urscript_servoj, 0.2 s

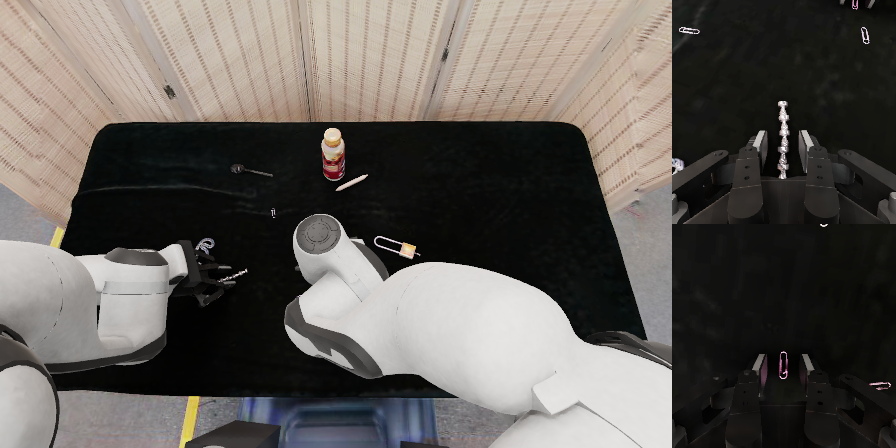R joints 19 26 17 -130 -16 154 75, 425 69 19, 0 0 -100, -95 -30 0, 30. L joints 15 15 3 -148 -77 143 106, 416 308 22, 28 -51 -82, -88 -48 0, 30. Camera 237 12 857, 38 5 -92, 11 -99 -2
servoj([0.3236, 0.4520, 0.2881, -2.2680, -0.2741, 2.6858, 1.3142]) # right
rq_move(165) # right
servoj([0.2633, 0.2691, 0.0491, -2.5744, -1.3401, 2.5042, 1.8464]) # left
rq_move(166) # left

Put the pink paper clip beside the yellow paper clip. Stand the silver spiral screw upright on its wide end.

servoj([0.3239, 0.4540, 0.2874, -2.2679, -0.2756, 2.6876, 1.3153]) # right
rq_move(255) # right
servoj([0.2633, 0.2680, 0.0490, -2.5755, -1.3400, 2.5047, 1.8463]) # left
rq_move(255) # left
